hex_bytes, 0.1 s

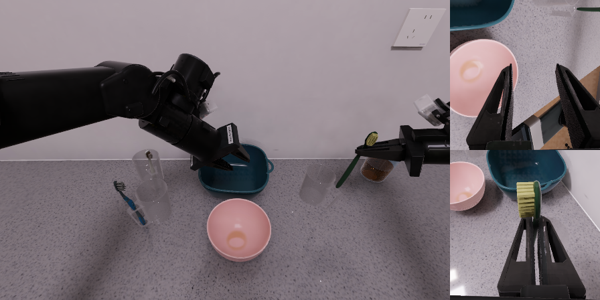R 298 268 326, -85 35 38, 41 -1 91, 5. L 24 276 297, 65 72 24, 76 -64 -10, 41. Camera 495, 0 64 77, 100 0 0

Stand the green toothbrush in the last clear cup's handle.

7E17FB8148077F680EFFF8008008008008008008FA
